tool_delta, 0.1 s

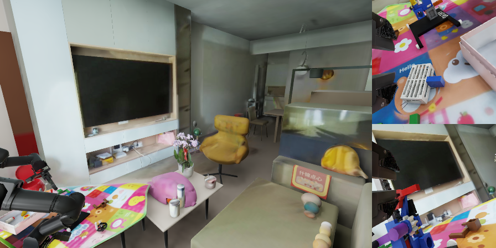R -798 829 995, 0 -8 100, -41 91 7, 17. L -1107 891 1284, 64 72 -28, -43 64 64, 36. Camera 1021, 0 24 97, 100 0 0

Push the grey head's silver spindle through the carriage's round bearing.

R500500500500500500499 L514523477494506518502
